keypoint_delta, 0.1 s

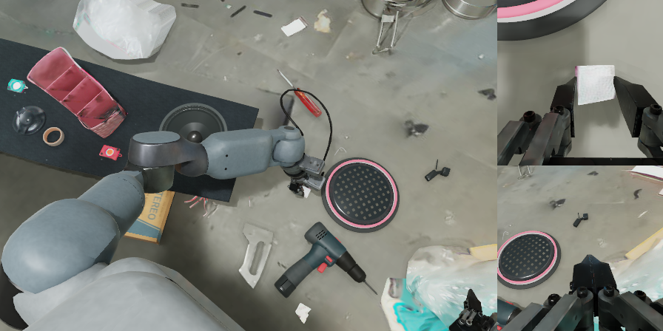R 458 825 12, 35 57 74, 90 1 -43, 0. L 181 1180 329, 28 95 -14, -45 1 -89, 33. Camera 1039, 0 94 33, 100 0 0

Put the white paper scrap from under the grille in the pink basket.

R500500500500500500500500500 L499501502503501510491501487
